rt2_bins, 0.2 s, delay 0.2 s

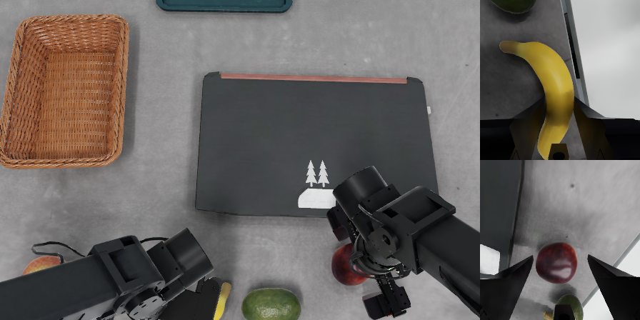R 196 -191 36, 6 5 -100, -94 -33 -7, 88. L 129 95 19, -2 -8 -100, -97 25 0, 40. Camera -3 -4 848, 42 -2 -91, -1 -100 1

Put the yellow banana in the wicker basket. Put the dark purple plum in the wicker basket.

0 128 128 128 128 127 127 104 132 130 149 125 128 140 184
